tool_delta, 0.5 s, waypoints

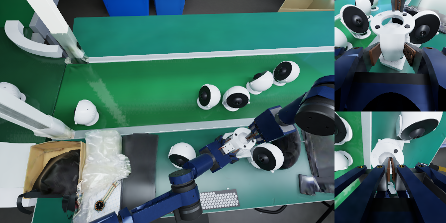R 316 607 160, -3 100 -3, 29 -2 -96, 2. L 264 661 142, 69 63 37, 49 -1 -87, 44. Camera 780, 1 92 40, 100 -1 0

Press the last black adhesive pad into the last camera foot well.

R502484501500500500498 L500500500500500500495
